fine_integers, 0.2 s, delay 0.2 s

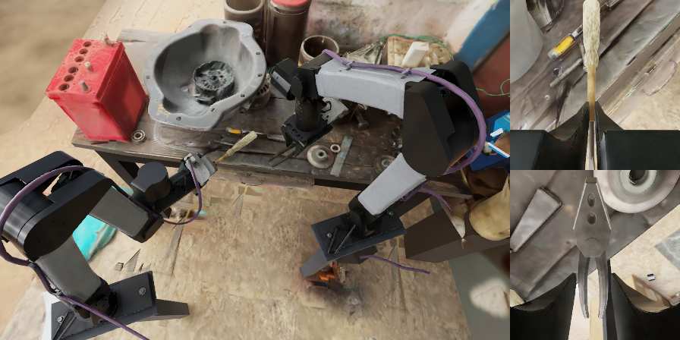R 237 -221 69, 4 -14 -99, -95 -30 1, 34. L 261 4 45, 47 -86 -20, -85 -38 -37, 5. Camera -115 0 702, 44 -14 -89, -29 -96 0
23707,-22137,6921,24561,-17967,1739,3393,26081,376,4511,16042,-14257,16552,507

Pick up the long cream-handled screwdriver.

24499,-19625,1740,24123,-18179,1829,0,26136,353,4746,15957,-14293,16652,0
